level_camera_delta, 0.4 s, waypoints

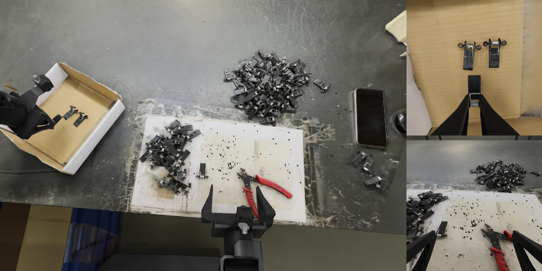R 67 518 29, 3 37 93, 100 1 -3, 99. L -408 552 204, 10 98 14, 78 1 -62, 13. Camera 600, -1 96 29, 100 1 0

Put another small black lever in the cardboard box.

R500500500500500500499 L498516501500497500487
